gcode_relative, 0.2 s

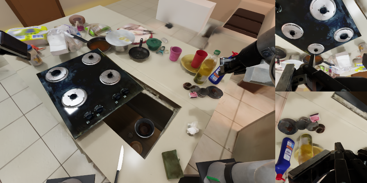R 355 -300 754, 39 -1 -92, 21 97 7, 0. L 353 390 848, 51 3 -86, -2 100 2, 88. Camera 57 82 1077, 57 -10 -81, -10 -99 5

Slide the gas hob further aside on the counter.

T1 G91 G1 X2.6 Y22.8 Z-15.8 A1.1 B1.5 C-2.9 S0.0
